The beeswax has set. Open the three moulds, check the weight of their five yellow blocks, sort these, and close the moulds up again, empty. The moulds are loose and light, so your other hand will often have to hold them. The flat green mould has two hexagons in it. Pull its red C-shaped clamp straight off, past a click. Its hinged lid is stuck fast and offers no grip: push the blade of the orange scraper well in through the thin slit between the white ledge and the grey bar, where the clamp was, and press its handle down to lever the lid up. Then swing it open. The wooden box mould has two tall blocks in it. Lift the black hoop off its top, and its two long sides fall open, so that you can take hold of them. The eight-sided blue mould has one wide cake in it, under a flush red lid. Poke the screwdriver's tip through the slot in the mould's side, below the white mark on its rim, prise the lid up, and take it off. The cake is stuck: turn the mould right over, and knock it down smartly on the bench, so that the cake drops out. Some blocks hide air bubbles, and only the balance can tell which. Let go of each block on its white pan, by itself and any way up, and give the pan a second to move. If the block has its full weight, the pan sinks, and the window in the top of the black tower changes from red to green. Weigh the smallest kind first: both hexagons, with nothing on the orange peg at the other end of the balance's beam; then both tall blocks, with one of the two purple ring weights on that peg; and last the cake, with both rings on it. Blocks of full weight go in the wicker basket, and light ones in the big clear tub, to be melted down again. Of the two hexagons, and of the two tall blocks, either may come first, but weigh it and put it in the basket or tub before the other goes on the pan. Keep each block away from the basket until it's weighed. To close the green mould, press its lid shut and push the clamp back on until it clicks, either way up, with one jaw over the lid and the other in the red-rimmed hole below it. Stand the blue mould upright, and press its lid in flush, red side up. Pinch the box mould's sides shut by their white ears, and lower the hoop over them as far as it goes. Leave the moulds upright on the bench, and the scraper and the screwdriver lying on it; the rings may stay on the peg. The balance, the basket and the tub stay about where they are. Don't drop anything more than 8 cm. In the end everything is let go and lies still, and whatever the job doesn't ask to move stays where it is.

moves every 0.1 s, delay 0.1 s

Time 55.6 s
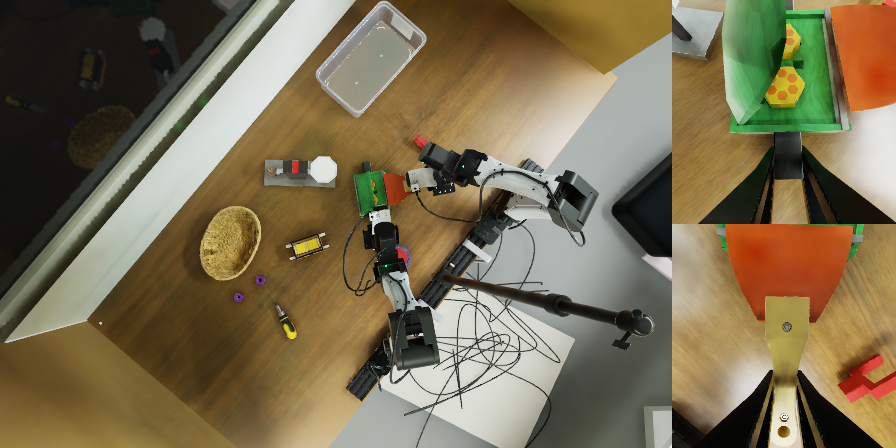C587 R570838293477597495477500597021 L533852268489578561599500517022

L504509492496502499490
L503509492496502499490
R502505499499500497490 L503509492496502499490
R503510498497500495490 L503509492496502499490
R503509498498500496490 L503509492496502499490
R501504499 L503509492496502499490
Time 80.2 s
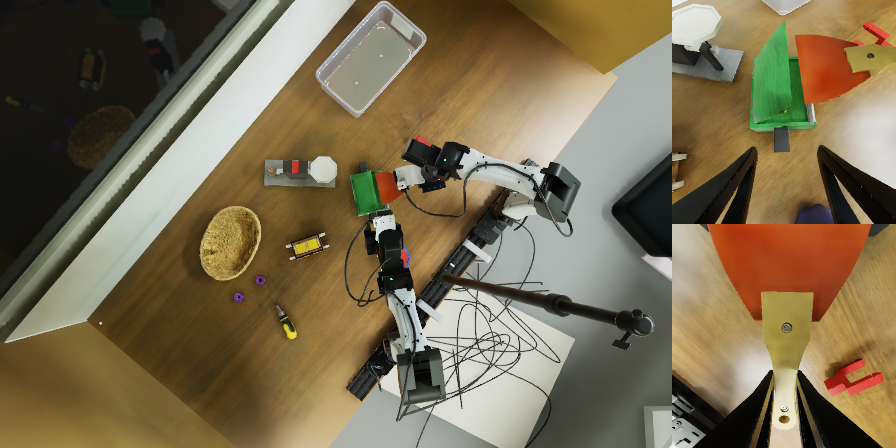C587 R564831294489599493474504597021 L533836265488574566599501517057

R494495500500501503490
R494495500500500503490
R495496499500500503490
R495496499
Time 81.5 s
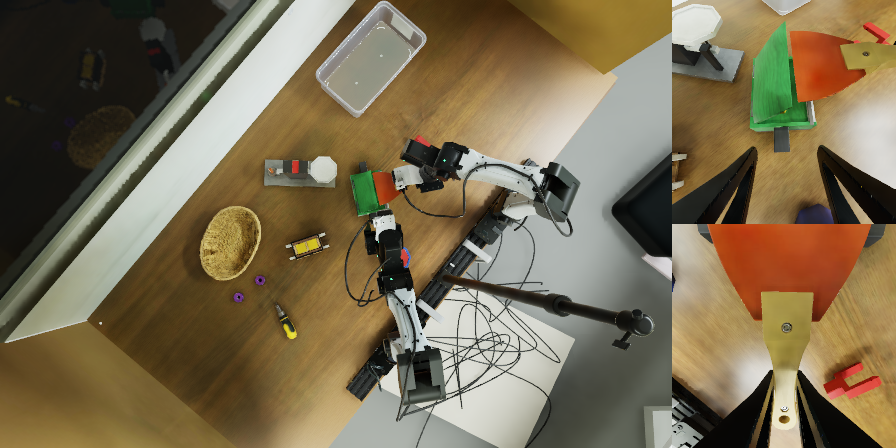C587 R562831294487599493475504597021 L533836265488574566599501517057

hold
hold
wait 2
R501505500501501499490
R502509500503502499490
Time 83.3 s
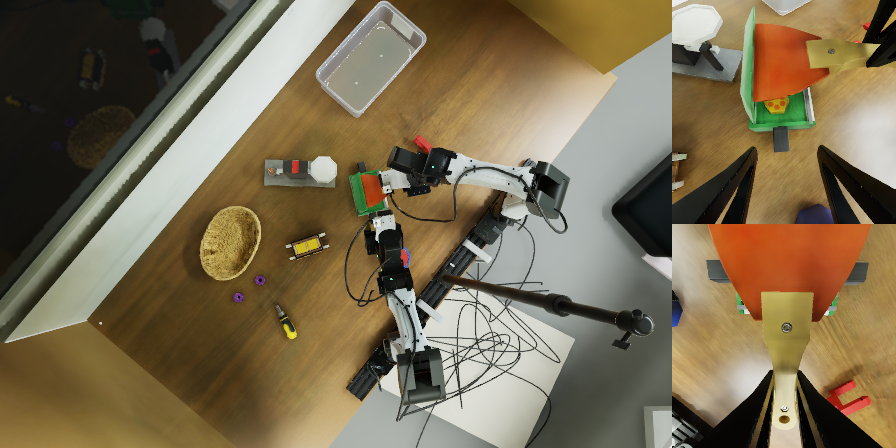C587 R552829291483598495475501597021 L533836265488574566599501517057

R489506499
R492507500
R493507500
R492507500500501499490
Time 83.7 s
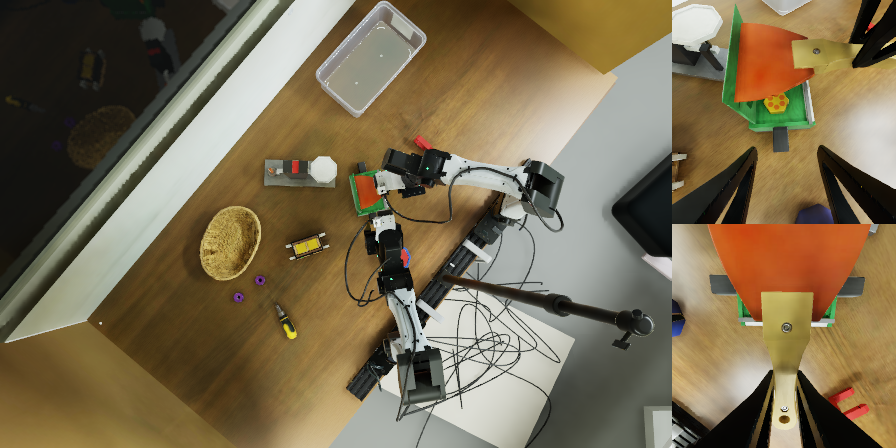C587 R548829290482598495475501597021 L533836265488574566599501517057

R491507500
R491507500
R493507500
R496507501
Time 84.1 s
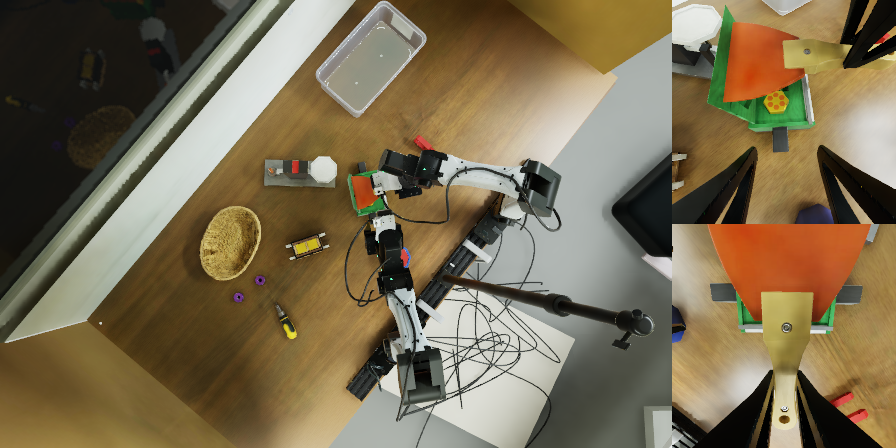C587 R546829290481598495476501597021 L533836265488574566599501517057

R498507501
R498507501
R498507501
R498507501
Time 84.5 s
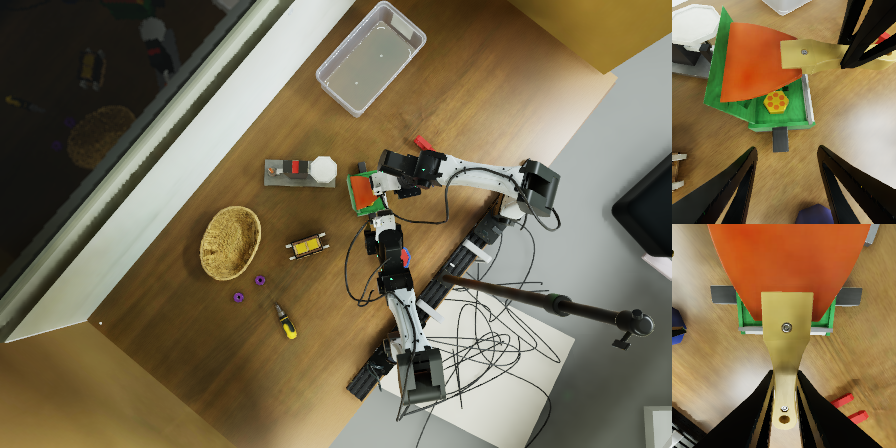C587 R545830290481598495476501597021 L533836265488574566599501517057

R500506501
R501504501
R500502501
hold
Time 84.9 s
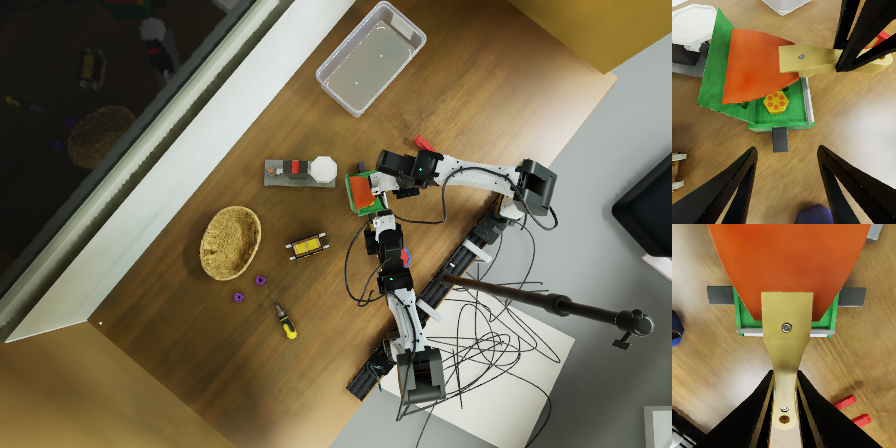C587 R545831290483598494476502597021 L533836265488574566599501517057

hold
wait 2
R500493501501500503490 L496487495498499499500
R499486501501500505490 L492473490496497499500
R499480501502500507490 L489459492498496499500
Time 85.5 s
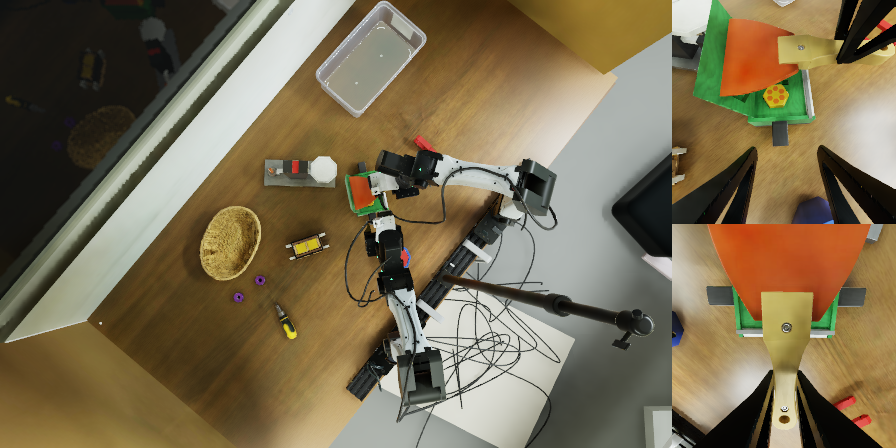C587 R545831290483598494476502597021 L534836263488576564599501517057

R513481506502501505490 L483459492500494499500
R528485512501502503490 L481471484497492498500
R542493515500502500490 L480482476493491498500
R541501513499501497490 L485485483496493498500
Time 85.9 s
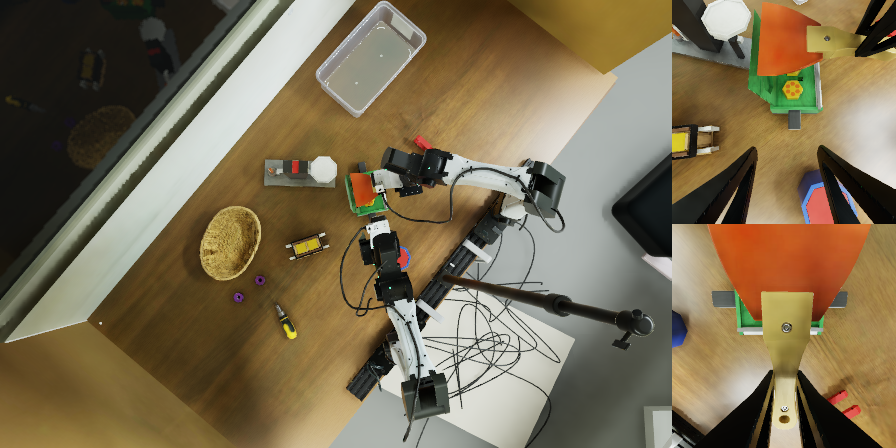C587 R545826291477597496477499597021 L529826257486581557597501523057

R537503517499501496490 L490487495500496499500
R536502522499501497490 L495491501
R539502528499502497490 L498495502
R531501519 L499496502
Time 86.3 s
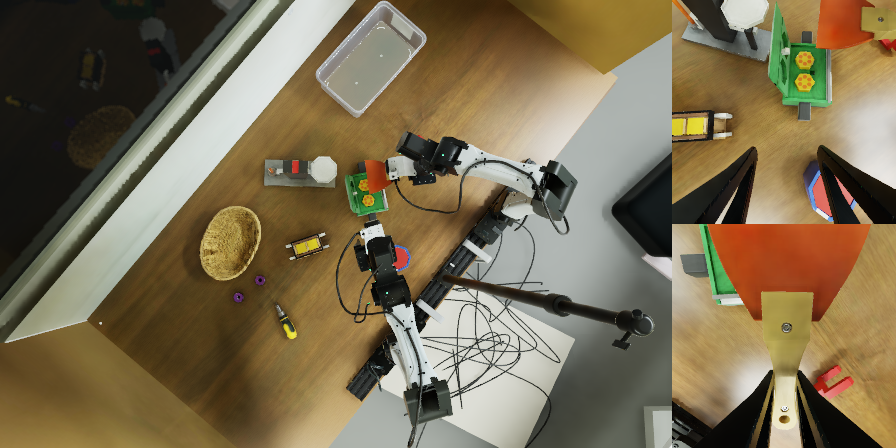C587 R557827301480598498484499599021 L526824252484584552596501528057

R526502520498499498490 L499496502
R524503524497500497490 L499497501
R524504532497501496490
R516503525497500498490
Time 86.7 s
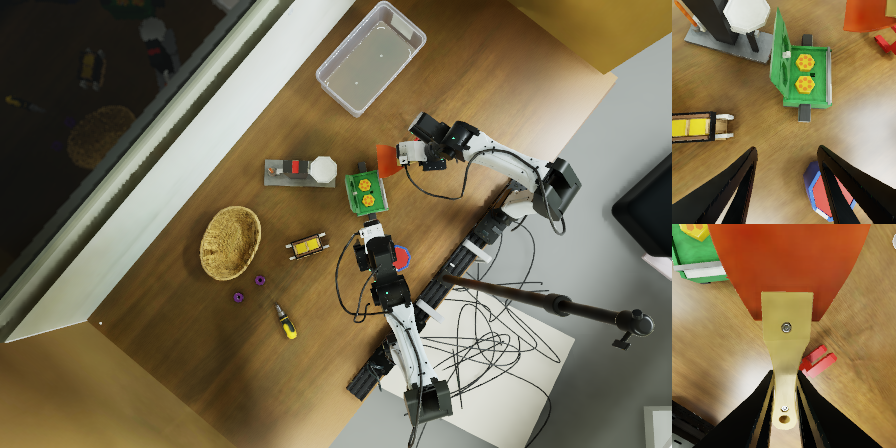C587 R563827309482598499488499599021 L525823252483583553596501529057

R515501526498500499490
R518500528498500499490
R521500534498502498490
R516500522
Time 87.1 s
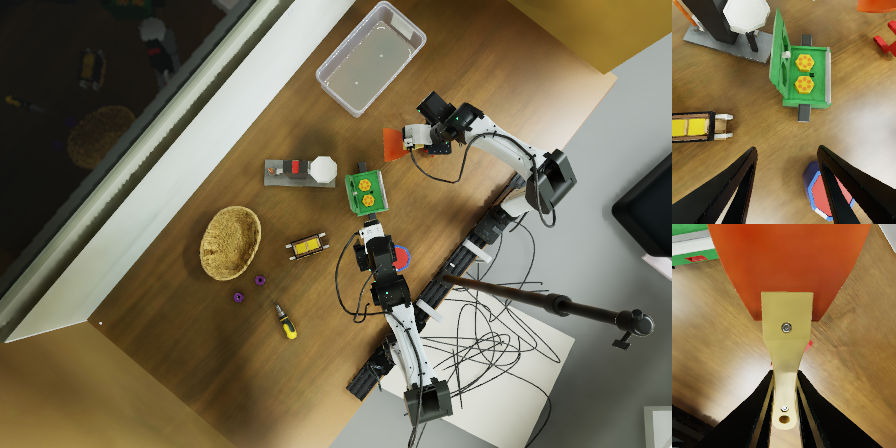C587 R569828322485599499493500600021 L526823252484583553596500529057

R516500522498500499490
R519500526499500499490
R523501534499502498490
R518501522
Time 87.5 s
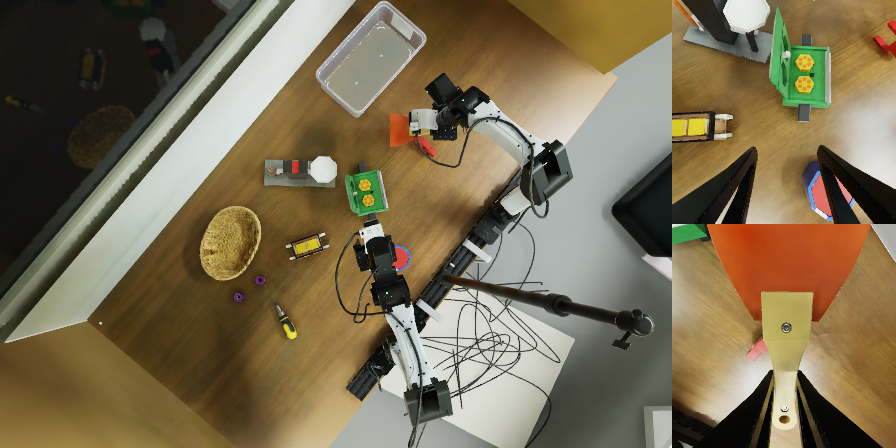C587 R573828332487599500497500600021 L526823252484583553596500529057

R518503523499500498490
R520505527498501498490
R524507534498503497490
R522520525498502497490
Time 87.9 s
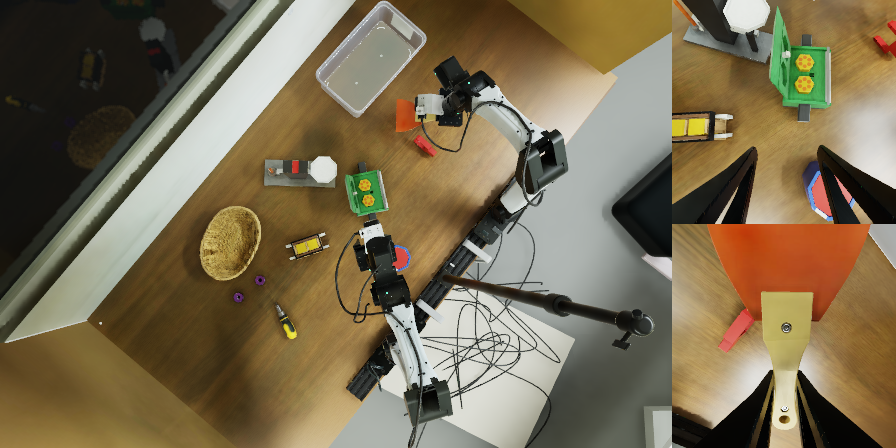C587 R578829342488599500501500600021 L526823252484583553596500529057

R518531514498500497490
R515536507498499498490
R516535498495499497490
R512533493495499497490
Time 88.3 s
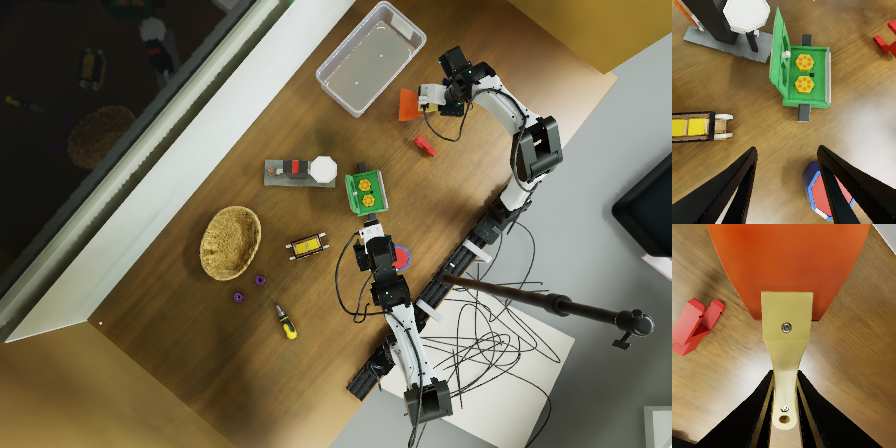C587 R580836350489599502503499600021 L526823252484583553596500529057

R507528493497498499490
R505525491497498499490
R505522489496498499490
R504520489496498499490
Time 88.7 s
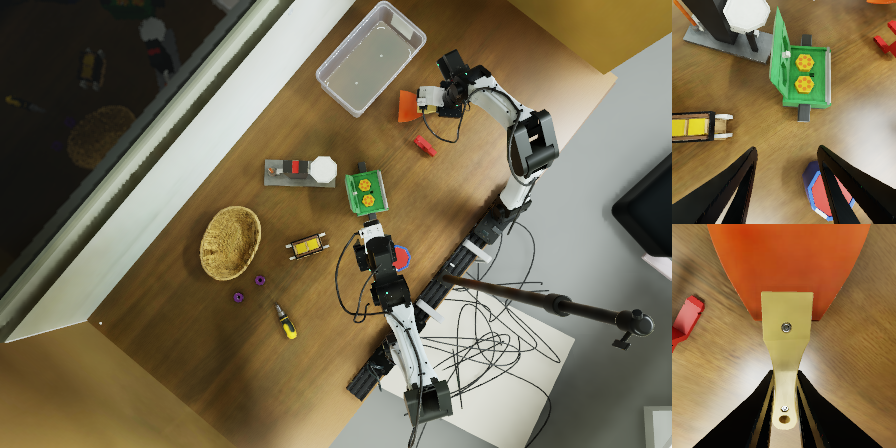C587 R581844351490599502503499600021 L526823252484583553596500529057

R504518489496498499490
R504517489496498499490
R503516488496498499490
R503516488496498499490
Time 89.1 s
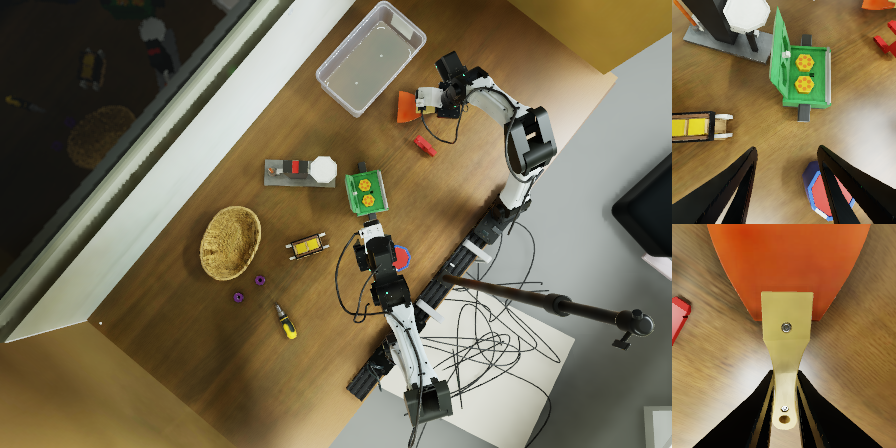C587 R580848352489599502503498600021 L526823252484583553596500529057

R503515487496498499490
R504513487496498499490
R505510487496498499490
R505509487496498499490
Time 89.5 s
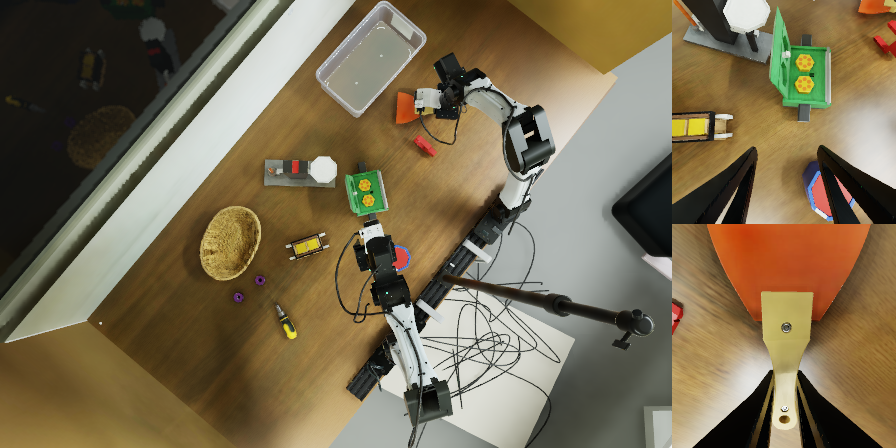C587 R580850352489599502503498600021 L526823252484583553596500529057

R505508488496498499490
R505508488496498499490
R503506490497499499490
R502504493
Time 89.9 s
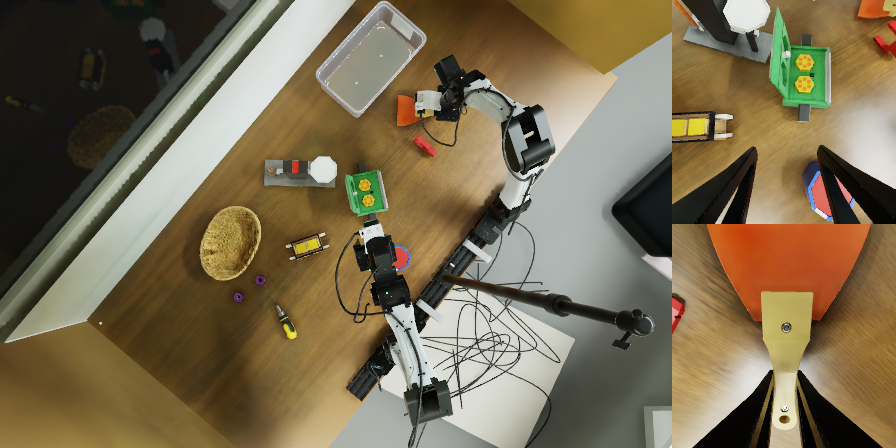C587 R581851350490600501502500600021 L526823252484583553596500529057

R501502496
R500500498
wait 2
R499500499499500501529
R500500500499500500529
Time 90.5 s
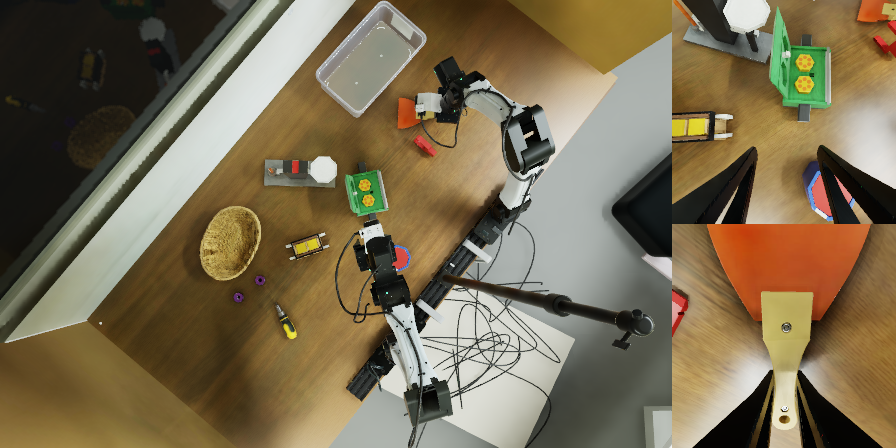C587 R581852349490600499501501600024 L526823252484583553596500529057

R500500500499500500523
hold
hold
hold
R497480507506500503500
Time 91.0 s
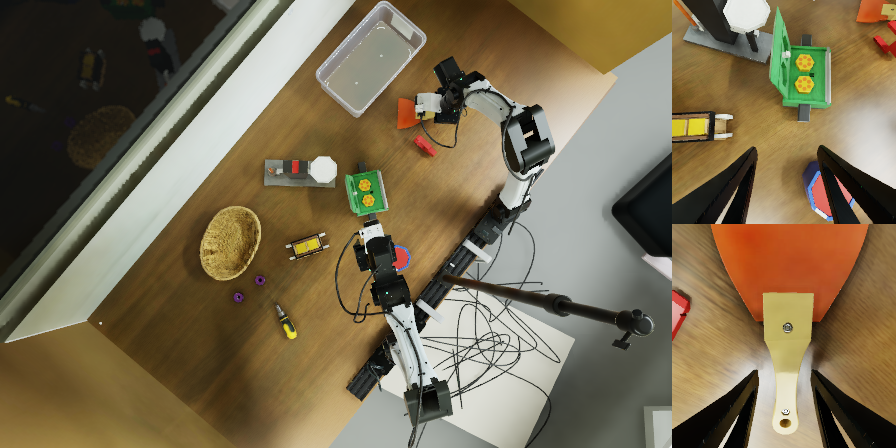C587 R581852348490599499501501600049 L526823252484583553596500529057

R494460513512500506500
R493455515512500506500
R493457515511500505500
R488450504507498505500
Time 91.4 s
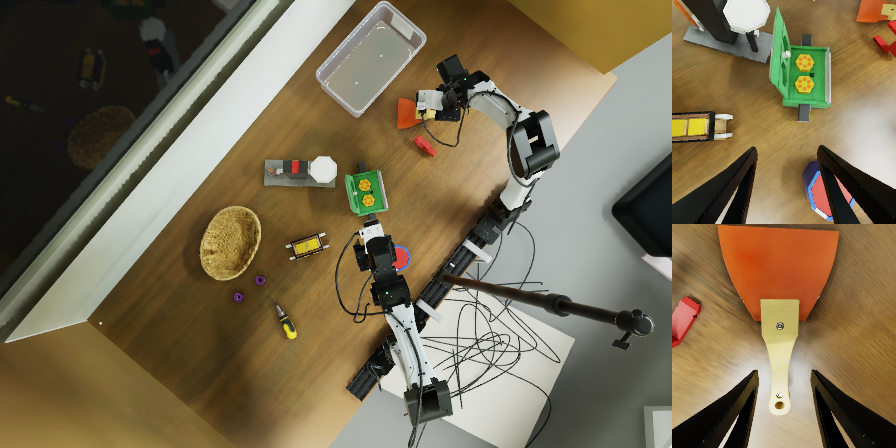C587 R580845350487599505501496600049 L526823252484583553596500529057

R482437493504497505500
R472440485505496508500
R466453482507496511500
R469471472502498510500
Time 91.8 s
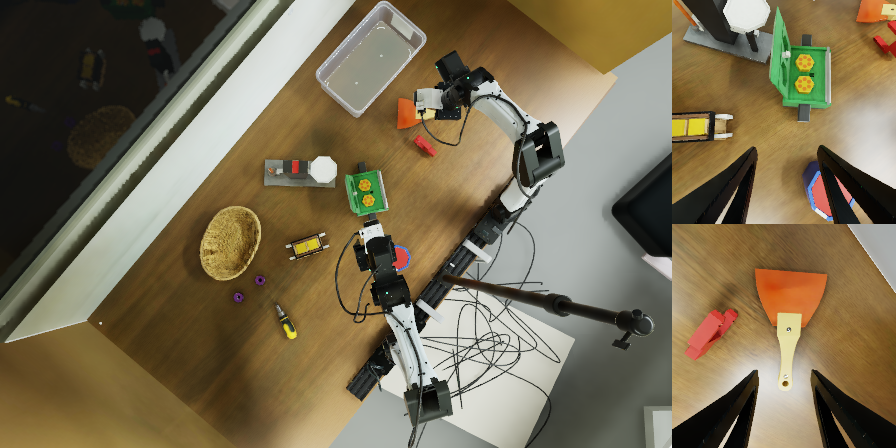C587 R575832346484599504496495600049 L526823252484583553596500529057

R479483476500500506500
R480490473499500506493
R477492471499500507493
R472491467499499509500
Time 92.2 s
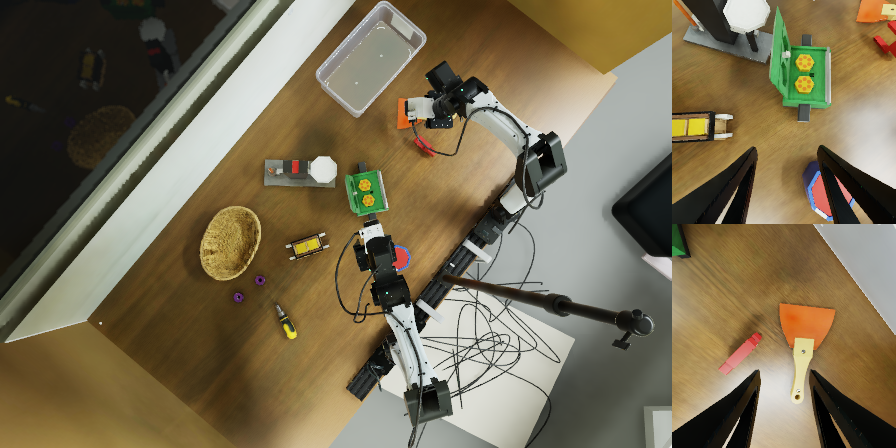C587 R568828339478598503492495600046 L526823252484583553596500529057

R475489476501500509500
R476490475500500509500
R475491473500500509500
R471491468499499510500
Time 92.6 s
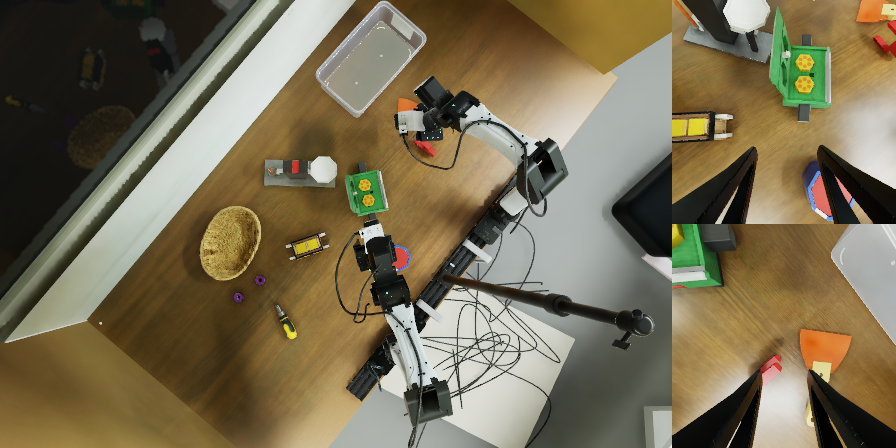C587 R559828329471596501487495599043 L526823252484583553596500529057

R478490474499501508500
R478490474499501508500
R475490473499501509500
R471490468498499510500
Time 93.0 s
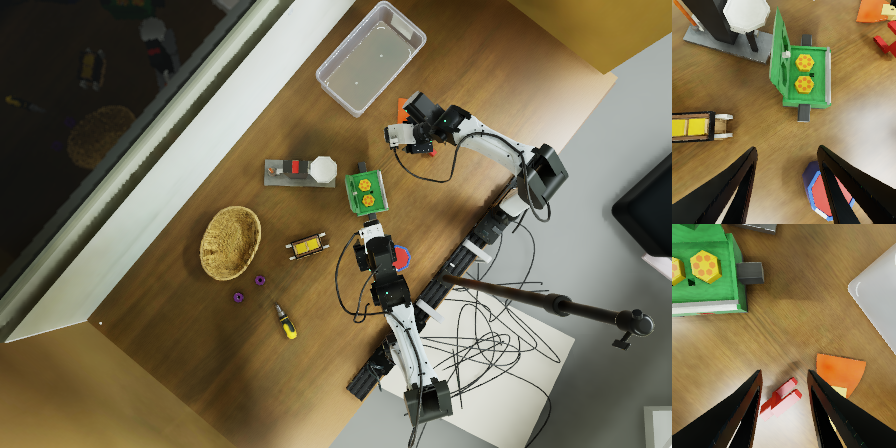C587 R550828320465594498484496599043 L526823252484583553596500529057

R479491474498500508500
R480494475498501507500
R477497473498501507500
R473500468497500506500
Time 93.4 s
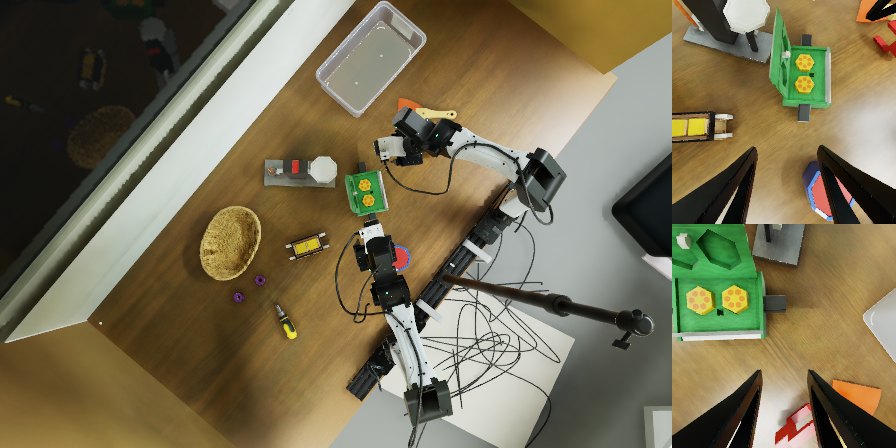C587 R542828311459591495480496598043 L526823252484583553596500529057

R481501474496500504500
R481501475496501505500
R478502474496500505500
R477503471496500505500
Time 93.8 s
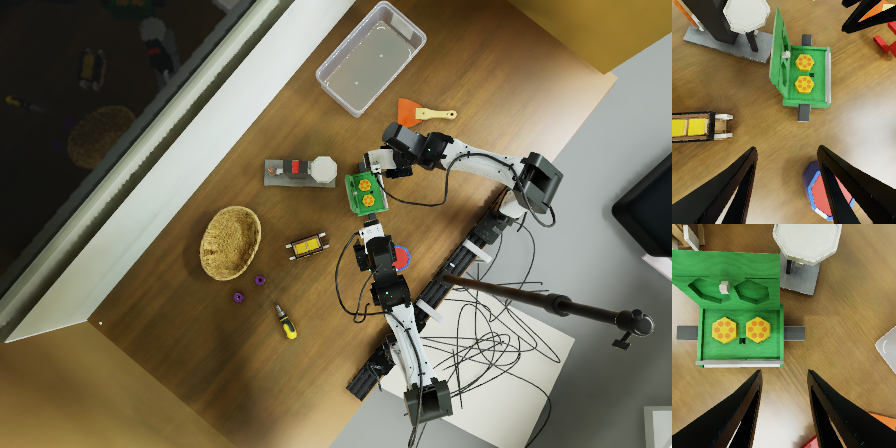C587 R534828302453588492477496597043 L526823252484583553596500529057

R480503474496500504500
R485509484497502503500
R490514491498503502500
R495517495498503501500
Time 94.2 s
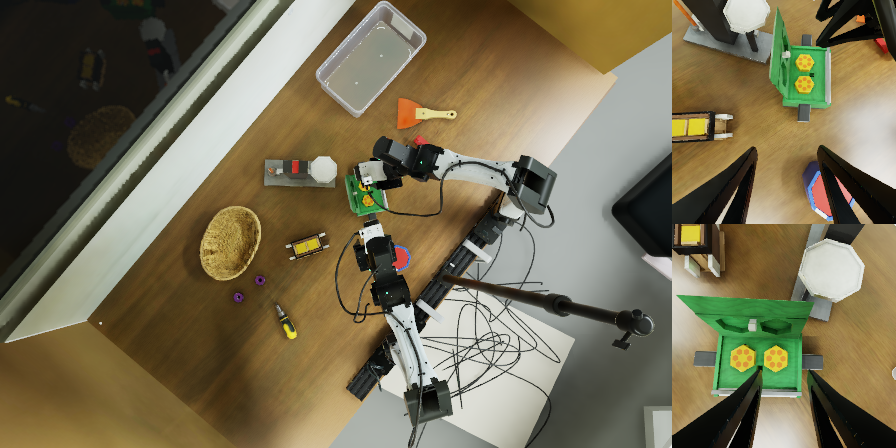C587 R527829294448585489474496596043 L526823252484583553596500529057

R498516496499503500500
R498512497
R498511497
R498510498
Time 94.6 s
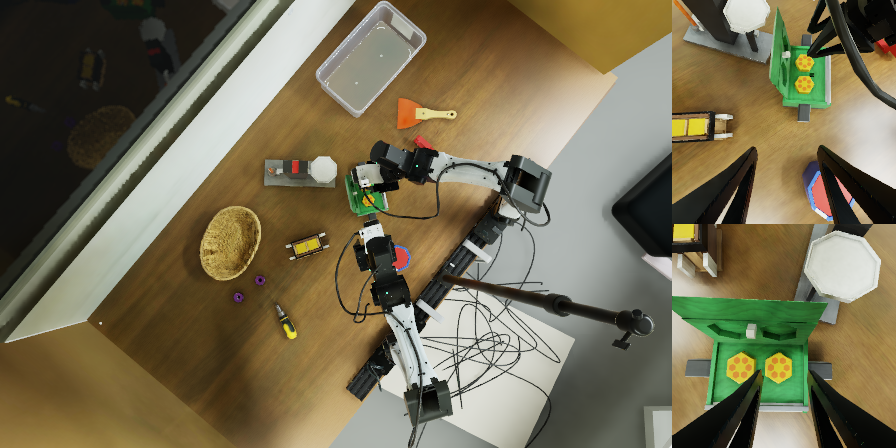C587 R525833293447584489475497597043 L526823252484583553596500529057

R498511499500503500500
R498511500
R500508500
R501506500
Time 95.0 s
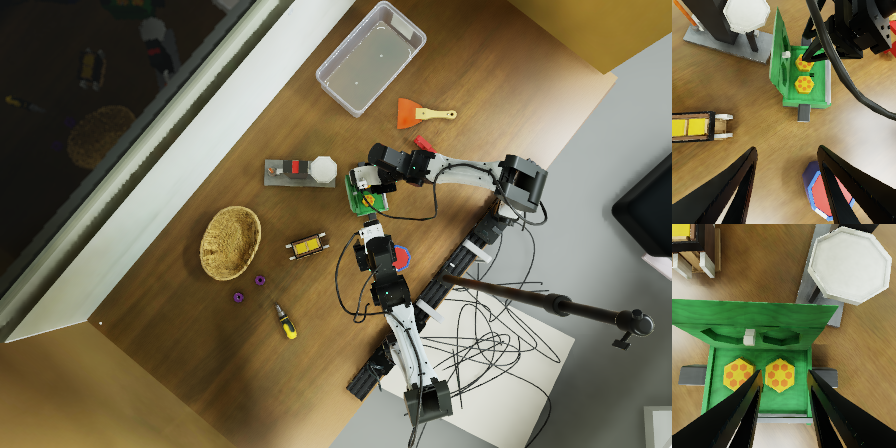C587 R524835292447584489475497597043 L526823252484583553596500529057

R501503501
R501503502
R501503502
R501503502
R501502501
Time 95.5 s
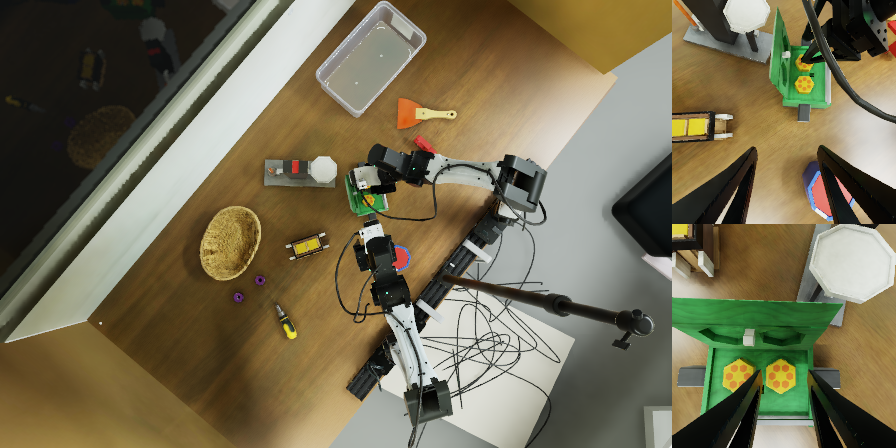C587 R524836292447584489475497597043 L526823252484583553596500529057

R501502501
hold
hold
hold
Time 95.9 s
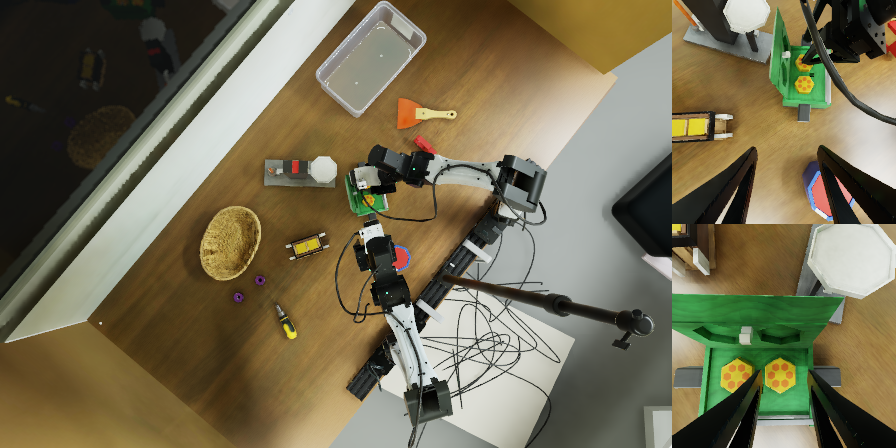C587 R524837292447584490477497597043 L526823252484583553596500529057

R501504499499500499500
R502509498
R502511498498500497500
R502509497498500497500
R501507498
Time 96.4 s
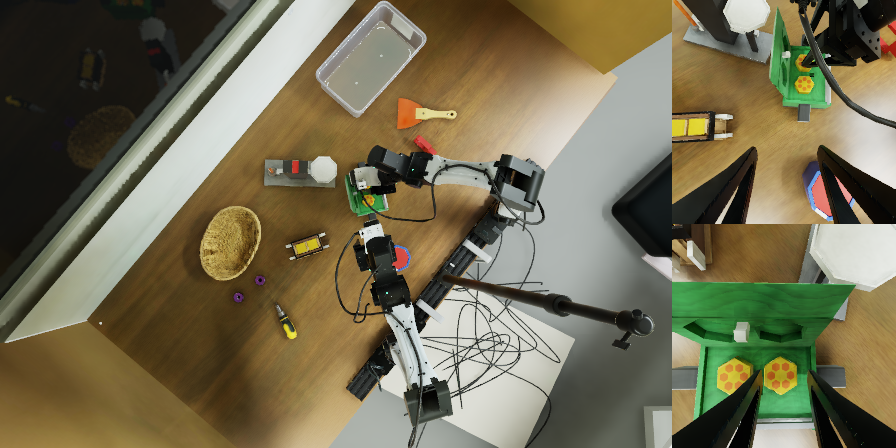C587 R524839292448585490478498597043 L526823252484583553596500529057

R501505498499500498500
R502507498
R502509498499500497500
R502508499
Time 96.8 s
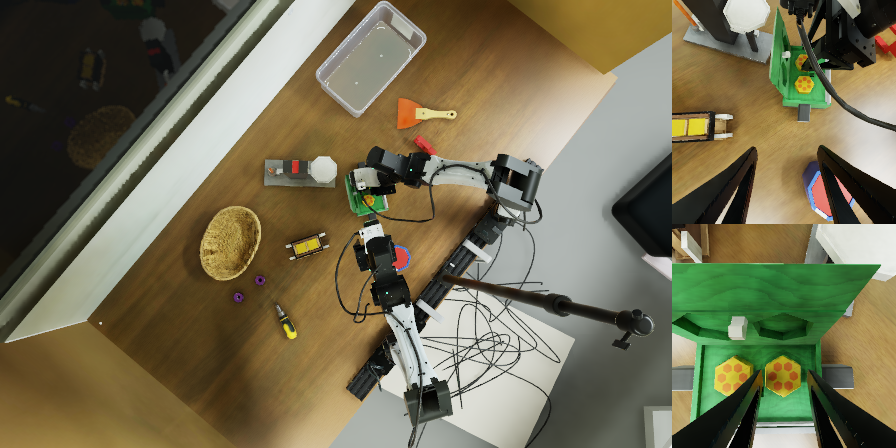C587 R525841292450586489478499598043 L526823252484583553596500529057

R501505499
hold
hold
hold
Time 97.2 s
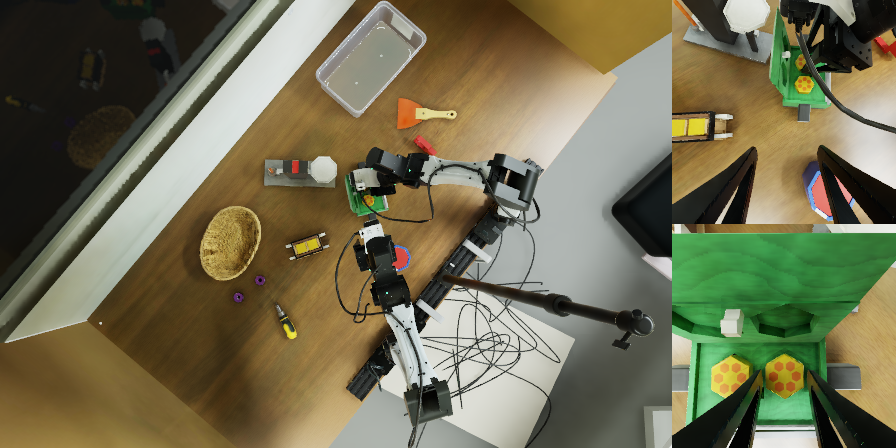C587 R525843292451587489478500598043 L526823252484583553596500529057

R500500500500500500460
R500500500500500500460
R500500500500500500467
R500500500500500500467
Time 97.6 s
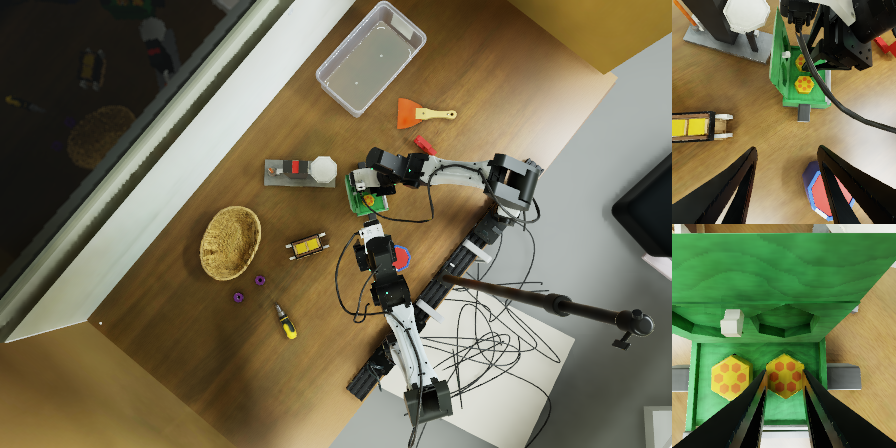C587 R525843292451587489478500598033 L526823252484583553596500529057

R500500500500500500467
R497486501501500503490
R495473501502500507490
R493466502503500509490
R492460502503500510490
R493442503503500509490
R495427502502500507490
R491409503502500509490
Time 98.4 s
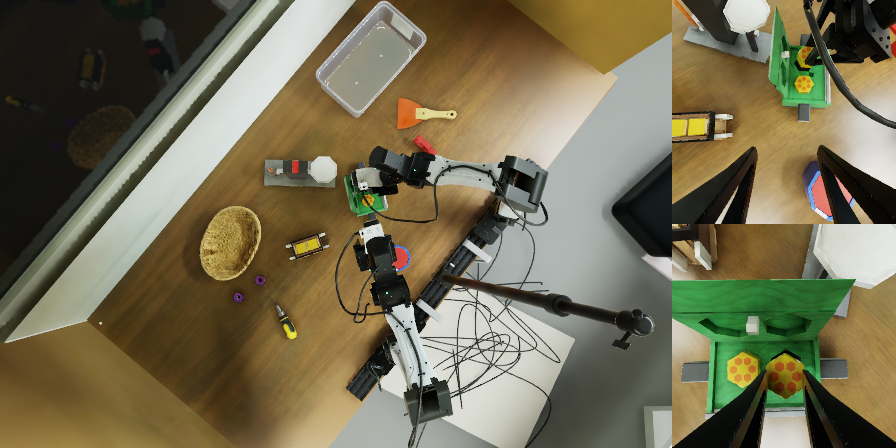C587 R526837291449586490478499598033 L526823252484583553596500529057

R486423505503500511490
R489425504503500510490
R486441505500505504490
R475442508500510502490
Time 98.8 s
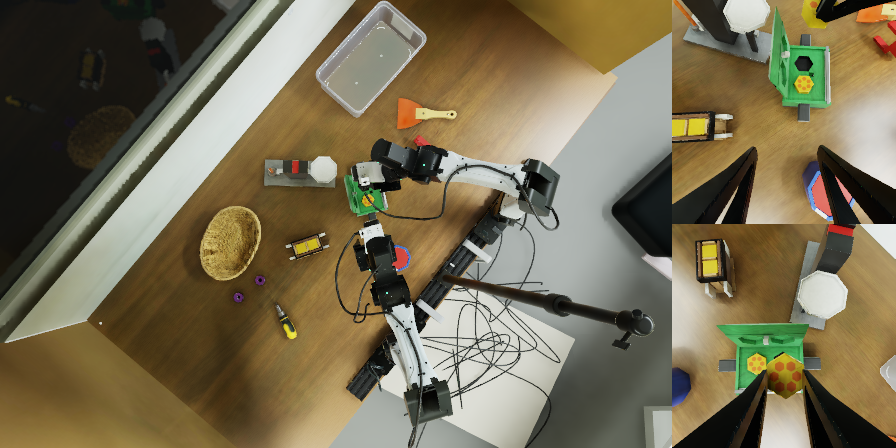C587 R525818292448585490478498598033 L526823252484583553596500529057

R461454513500517503490
R457475516499522501490
R472489514499518500490
R472492515499520500490
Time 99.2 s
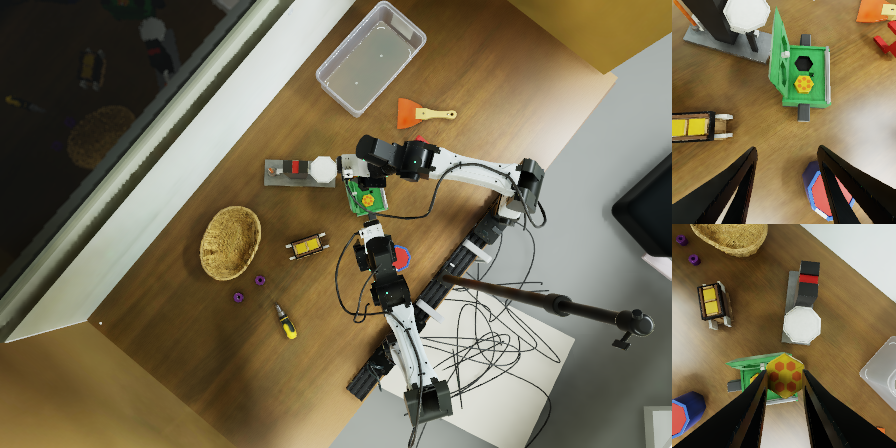C587 R513804294447585496492499600033 L526823252484583553596500529057

R468488517499523500490
R472487514500518502490
R472495514500519501490
R470499516500521501490
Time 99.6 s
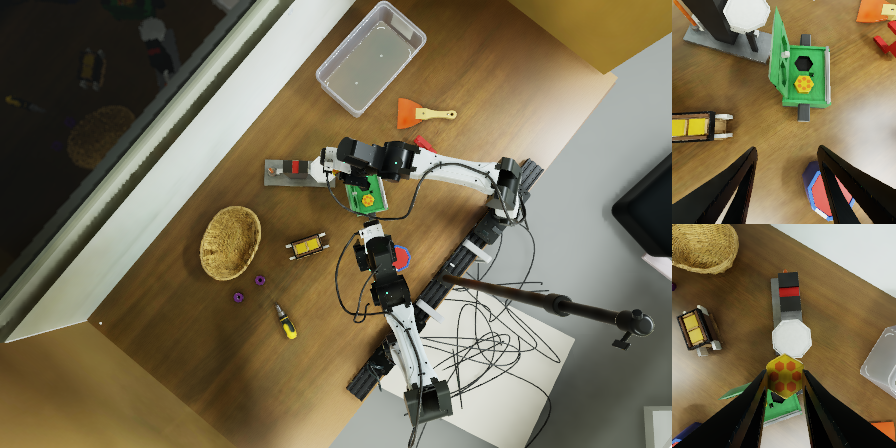C587 R504805297449586505510500600033 L526823252484583553596500529057

R472498514500518502490
R483512511500514501490
R489521510500511501490
R490527509501508501490
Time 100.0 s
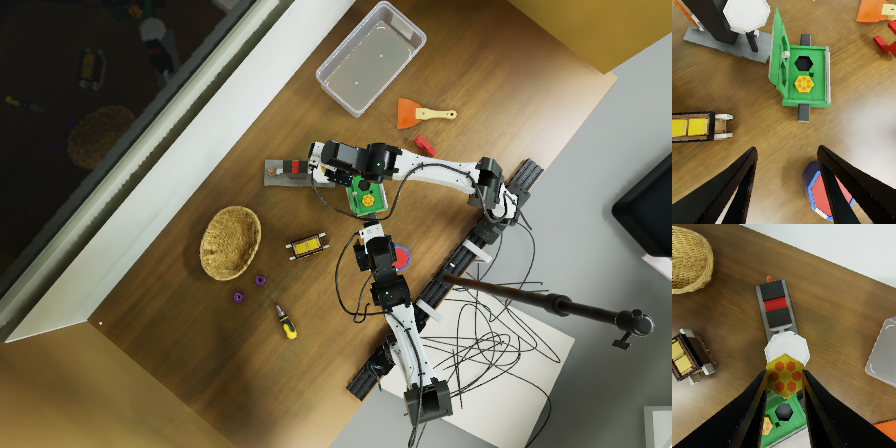C587 R495809300451586512525501597033 L526823252484583553596500529057

R496531505500506498490
R499533503500504497490
R500527503501503499490
R500521503
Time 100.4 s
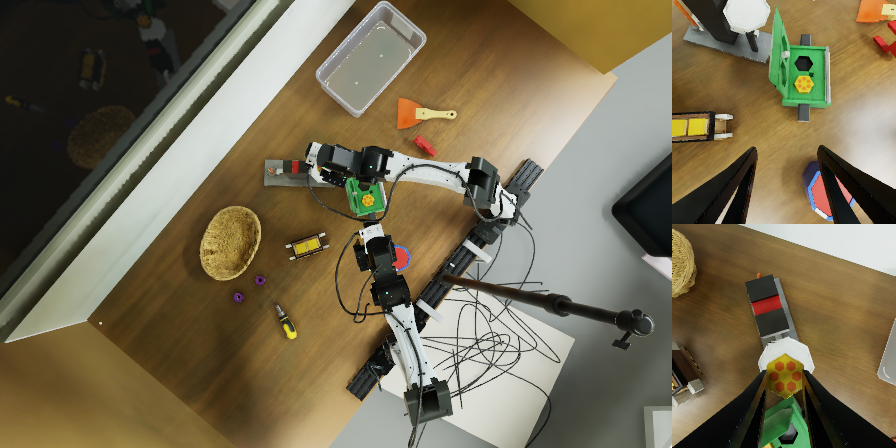C587 R493818301451586514530501595033 L526823252484583553596500529057

R502518502
R500514502
R500513502
R500512502
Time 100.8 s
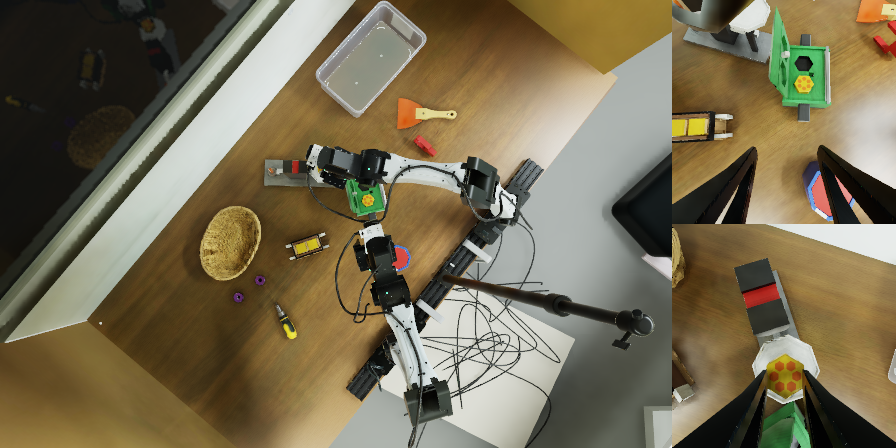C587 R493824301451586515531501595033 L526823252484583553596500529057

R501512502
R501511502
R500511502
R500509502
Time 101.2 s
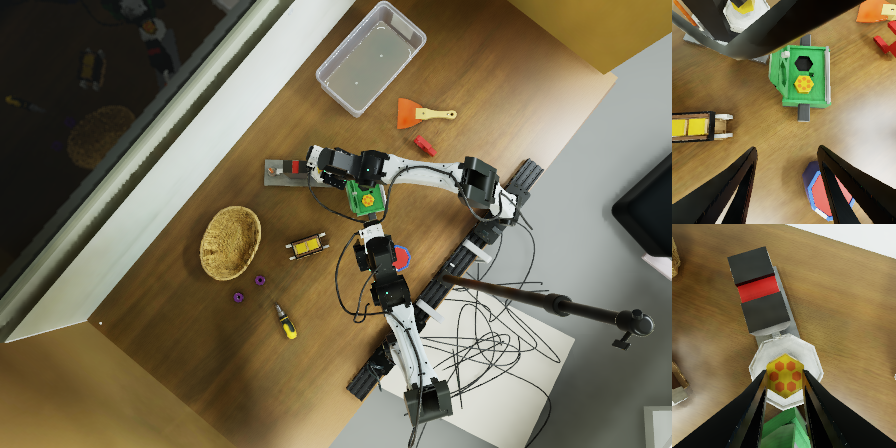C587 R493827301451586515531501595033 L526823252484583553596500529057

R500506502
R501504502
R500502502
R500502502
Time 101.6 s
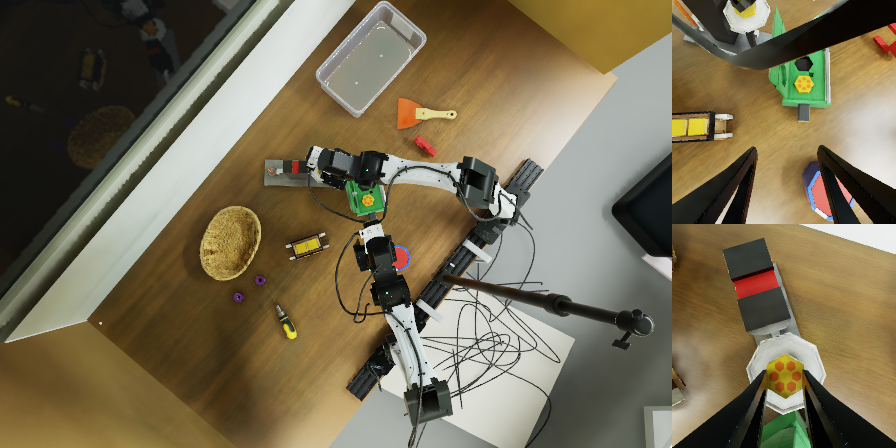C587 R493828301452586515531501595033 L526823252484583553596500529057

R500501502
R500501502
hold
hold
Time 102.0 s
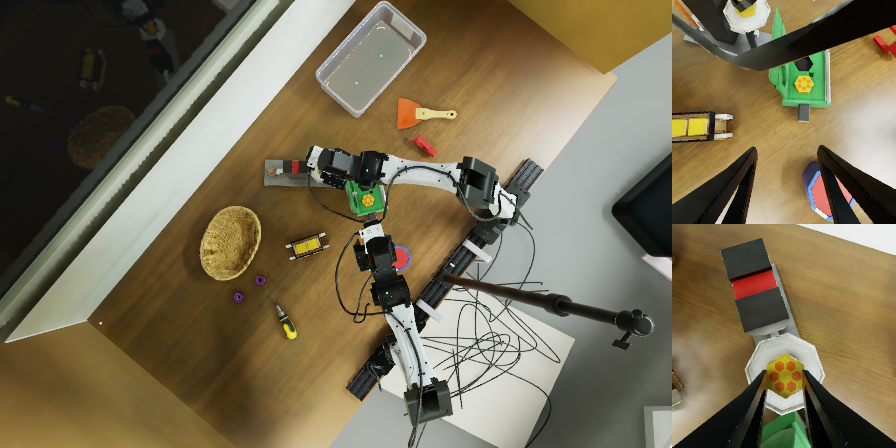C587 R493828301452586516532500595033 L526823252484583553596500529057

R500501501500500499525
R500501500500500499525
R500499500500500500521
R499497500
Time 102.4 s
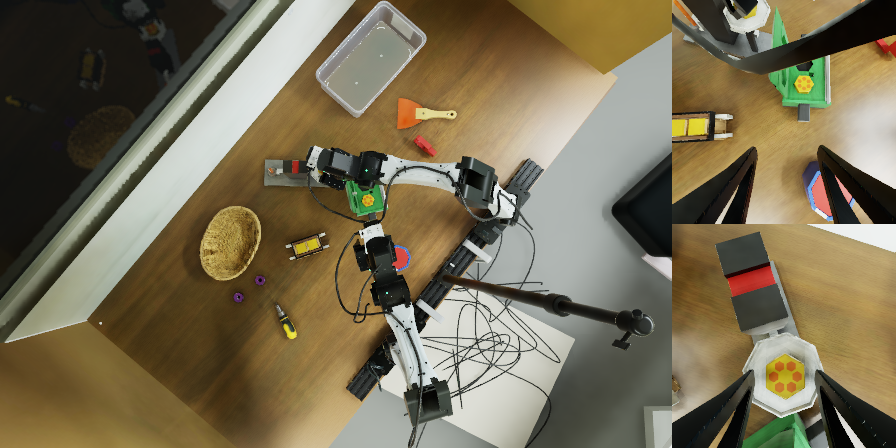C587 R493829301452587516532500595057 L526823252484583553596500529057

R499496500
R499496500
R499483500500500503500
R498470501501500506500
R498470501501500506500
R497471501501500506500
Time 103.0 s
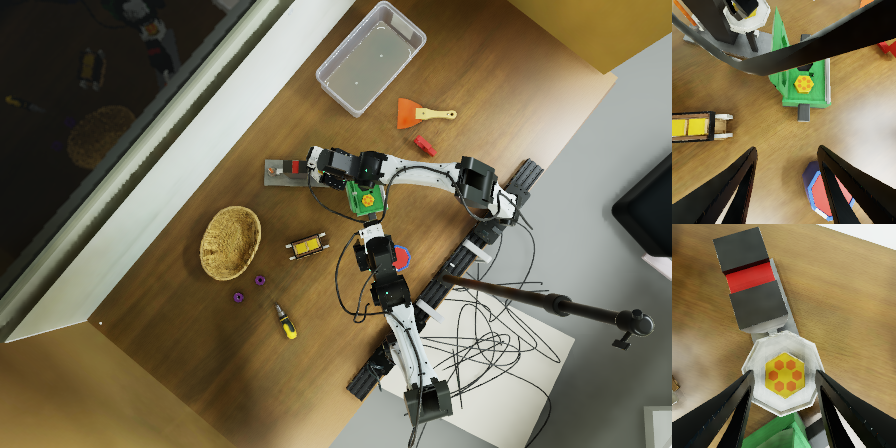C587 R494830301453587516532500595057 L526823252484583553596500529057

R497471501501500506500
R497471501501500506500
R497471501501500507500
R497471501501500507500
R497475501501500506500
R498486501500500503500
R498497500
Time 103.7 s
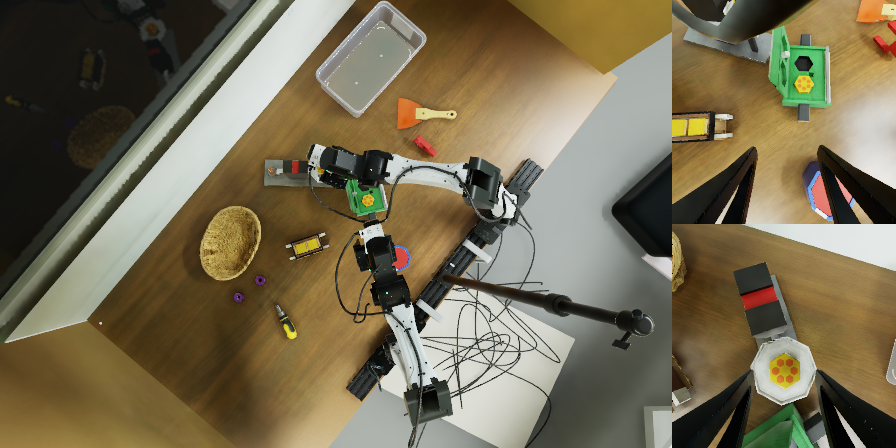C587 R493823301449584517532500595057 L526823252484583553596500529057

R499502500
R499503500
R500503500
R500503500
R500503500
R500504500
R500504500
